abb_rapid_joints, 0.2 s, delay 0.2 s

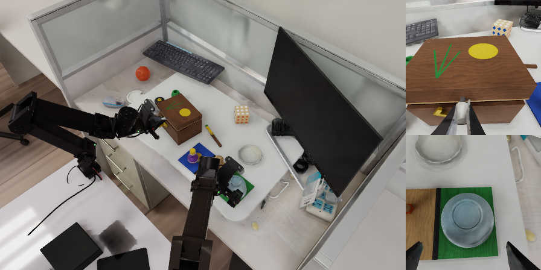R joints 36 69 44 -29 25 30, 287 -179 77, 64 -2 -77, -3 -100 0, 86. L joints -32 54 19 14 -24 -7, 303 192 107, 92 -13 -37, -14 -99 -1, 13. Camera -150 -491 1063, 43 43 -79, 71 -70 0
T_ROB_R: MoveAbsJ [36.1,69.4,43.6,-28.6,24.7,29.8], vmax, fine, tool0;
T_ROB_R: g_MoveTo 85.9;
T_ROB_L: MoveAbsJ [-32.2,53.8,19.4,13.9,-24.1,-7.2], vmax, fine, tool0;
T_ROB_L: g_MoveTo 13.0;

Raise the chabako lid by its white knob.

T_ROB_R: g_MoveTo 87.4;
T_ROB_L: MoveAbsJ [-28.3,58.8,44.5,-13.9,-19.3,-8.9], vmax, fine, tool0;
T_ROB_L: g_MoveTo 7.3;
